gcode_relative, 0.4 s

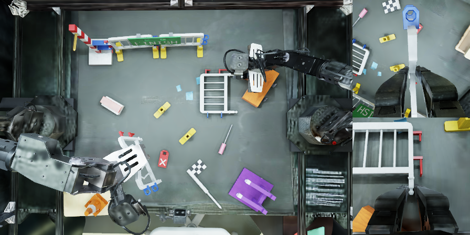R 176 -192 27, -1 50 -87, 100 -2 -2, 8. L -93 109 260, -9 -28 -95, -50 84 -20, 8. Camera 8 -8 853, 2 3 -100, 0 -100 -3

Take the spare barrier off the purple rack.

T1 G91 G1 X0.3 Y-0.6 Z-6.3 A-0.4 B-0.3 C-0.4 S20.8
T2 G91 G1 X0.0 Y0.0 Z0.0 A0.0 B0.0 C0.0 S0.0
